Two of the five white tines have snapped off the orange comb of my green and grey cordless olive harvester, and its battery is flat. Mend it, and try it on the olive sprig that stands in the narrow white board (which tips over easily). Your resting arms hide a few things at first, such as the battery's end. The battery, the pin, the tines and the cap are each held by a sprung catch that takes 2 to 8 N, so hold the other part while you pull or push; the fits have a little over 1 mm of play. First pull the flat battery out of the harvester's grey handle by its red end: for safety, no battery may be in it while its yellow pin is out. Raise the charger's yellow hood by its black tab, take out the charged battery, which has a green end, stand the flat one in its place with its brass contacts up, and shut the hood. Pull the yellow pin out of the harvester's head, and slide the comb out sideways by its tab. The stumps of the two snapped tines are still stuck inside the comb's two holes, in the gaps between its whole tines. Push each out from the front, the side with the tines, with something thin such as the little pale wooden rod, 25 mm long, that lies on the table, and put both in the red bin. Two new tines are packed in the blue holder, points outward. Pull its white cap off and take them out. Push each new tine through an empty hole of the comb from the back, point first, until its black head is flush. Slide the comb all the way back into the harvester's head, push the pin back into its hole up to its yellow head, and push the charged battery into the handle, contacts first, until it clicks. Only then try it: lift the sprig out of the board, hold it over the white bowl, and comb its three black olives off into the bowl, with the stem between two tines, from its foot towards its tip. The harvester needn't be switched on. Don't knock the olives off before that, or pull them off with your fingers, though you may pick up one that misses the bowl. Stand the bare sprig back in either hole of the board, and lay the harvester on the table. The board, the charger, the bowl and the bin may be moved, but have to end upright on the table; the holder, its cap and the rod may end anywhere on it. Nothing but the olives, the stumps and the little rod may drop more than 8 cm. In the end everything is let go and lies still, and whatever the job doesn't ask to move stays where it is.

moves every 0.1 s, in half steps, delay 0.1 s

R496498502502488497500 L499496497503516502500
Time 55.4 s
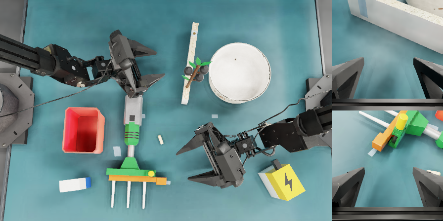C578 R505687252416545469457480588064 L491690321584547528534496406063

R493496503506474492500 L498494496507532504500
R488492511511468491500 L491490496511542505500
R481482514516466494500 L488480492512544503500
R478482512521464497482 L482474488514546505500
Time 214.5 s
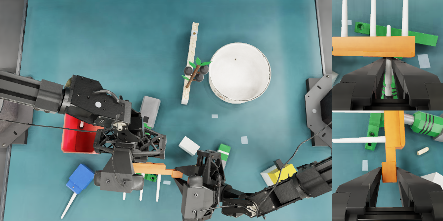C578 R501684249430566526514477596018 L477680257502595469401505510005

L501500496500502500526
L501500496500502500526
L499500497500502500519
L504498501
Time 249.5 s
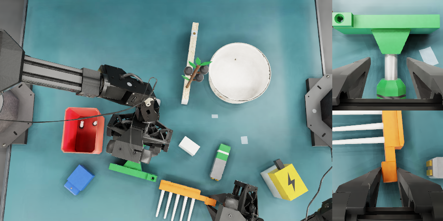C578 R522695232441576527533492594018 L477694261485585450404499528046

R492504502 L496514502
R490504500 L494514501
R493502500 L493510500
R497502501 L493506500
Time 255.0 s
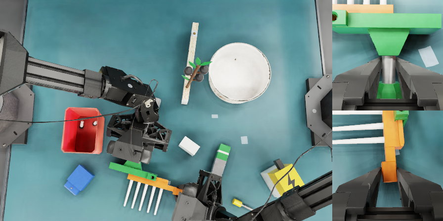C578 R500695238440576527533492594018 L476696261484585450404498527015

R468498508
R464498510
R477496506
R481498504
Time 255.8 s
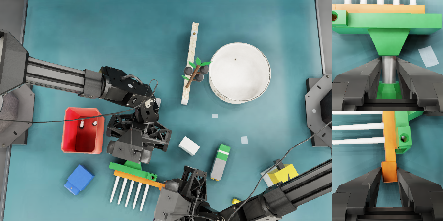C578 R492695240441576527533492594018 L476696261484585450404498527015

R482496505
R485496504
R490496500
R494498501
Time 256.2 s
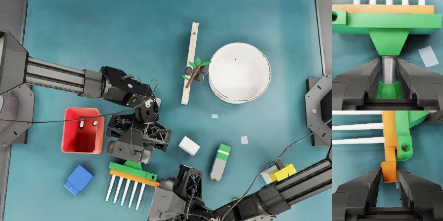C578 R491695241441576527533492594018 L476696261484585451404498527015

R497496501
R497496501
R496498502
R497498501
R497496501
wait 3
R498496503
hold
hold
R497496501
hold
R499498502500500500519
R499498502500500500519
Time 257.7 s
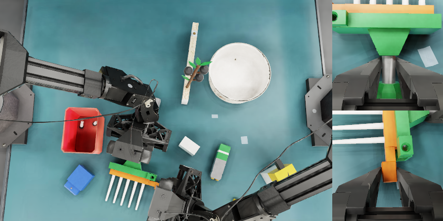C578 R490695241441576527533492594021 L476696261484585450404498527015

R499498502499500502514
R504498491
R507498486
R508500488
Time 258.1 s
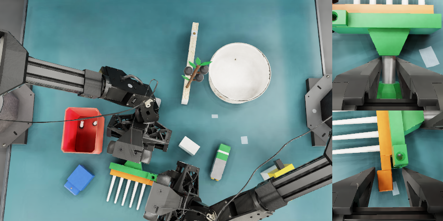C578 R489695243441576528534493594035 L476696261484585450404498527015

R508498488
R506500494
R504500498
R503474502
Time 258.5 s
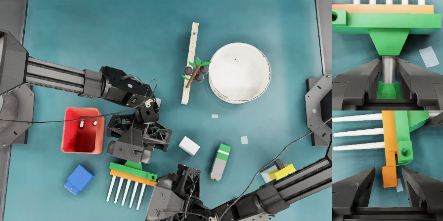C578 R489695241440575527533493594035 L476696261484585450404498527015

R503444502
R517440497496502485500
R529452496489506473500
R545468487482508466500
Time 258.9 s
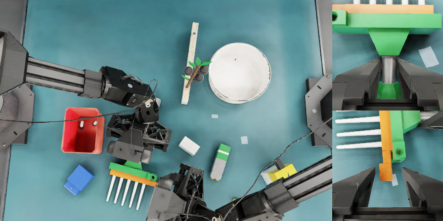C578 R493687240447580526532491594035 L476696261484585450404498527015

R553476485479510467500
R566488484477510465500
R572492483479510464500
R547496491485506476500
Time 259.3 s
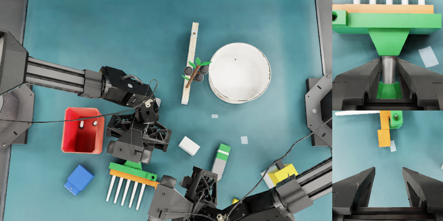C578 R505684236466592517535496594035 L476696261484585450404498527015

R555506494487506477500
R569512491486506471500
R558508493490504476500
R562512494489504473500
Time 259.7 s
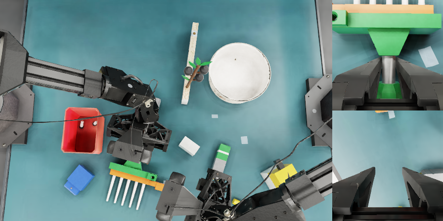C578 R515684234480597511537497593035 L476696261484585450404498527015

R572514493487506469500
R558512493490504476500
R559514494489504473500
R564516495487504472500
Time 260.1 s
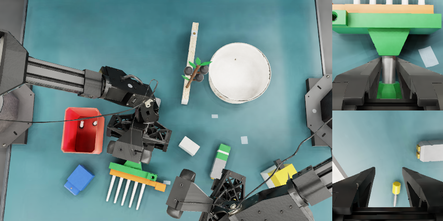C578 R526685233494600504539498592035 L476696261484585450404498527015

R554516495488504475500
R546518497488504475500
R539520500490504476500
R535520502490506476500
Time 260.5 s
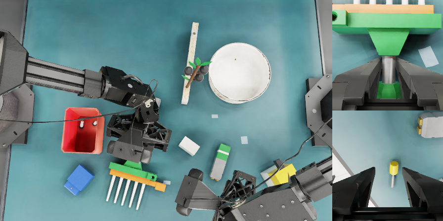C578 R536687231509600497539499592035 L476696261484585450404498527015

R529518503492504480500
R522522503492504483500
R518524505494504484500
R517528504492504483500
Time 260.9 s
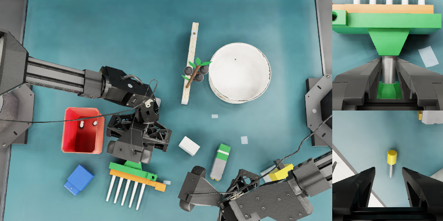C578 R539688230516598492540501591035 L476696261484585450404498527015

R515530506493504481500
R514530505493504481500
R514530505495504482500
R508526506496502488500
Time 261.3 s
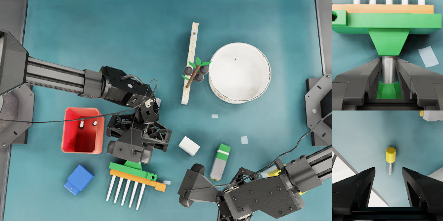C578 R541690230523597488541501591035 L476696261484585450404498527015

R508520506498502492500
R507518504500502493500
R504516505502502494500
R504516505
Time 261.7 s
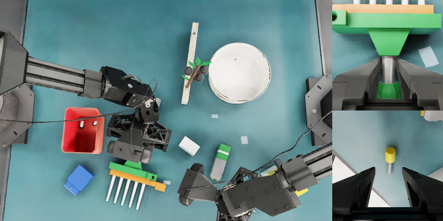C578 R541691230524596488541501591035 L476696261484585450404498527015

R504516505
R502512504
R499508504
R501504503
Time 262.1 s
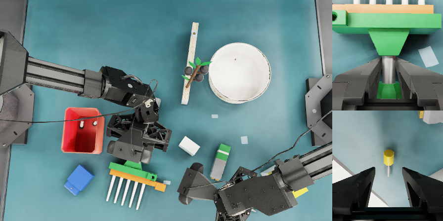C578 R542693230526596488542500591035 L476696261484585450404498527015

hold
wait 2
R501520498
R501540498
R501536498
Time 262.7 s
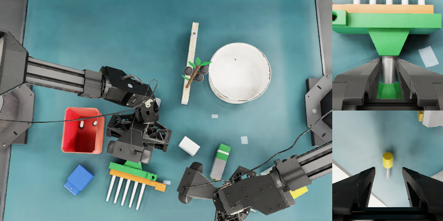C578 R542696230527596488542500591035 L476696261484585450404498527015

R501522498
R501510498
R500506500
R503506499
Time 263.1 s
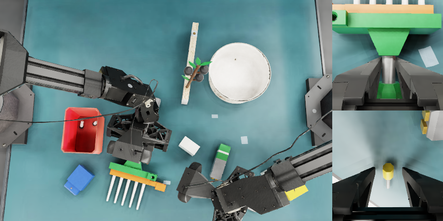C578 R542699230527596488542500591035 L476696261484585450404498527015

hold
hold
hold
R501500498500500500486
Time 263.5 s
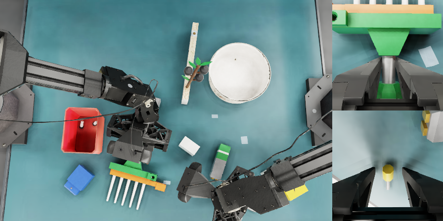C578 R542699230527596488542500591035 L476696261484585450404498527015

R500500500500500500486
R500500500500500500491
hold
hold
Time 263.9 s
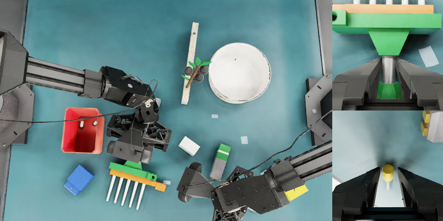C578 R542699230527596488542500591022 L476696261484585450404498527015

hold
hold
R500500500500500500484
R500500500500500500484
R500498500500500500492
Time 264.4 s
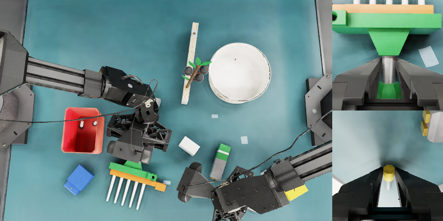C578 R542699230527596488542500591013 L476696261484585450404498527015

R500500500500500500493
R500498500500500500493
R500500500500500500493
R500478500
R498454499
R488442499506500516490
R474440499513502531490
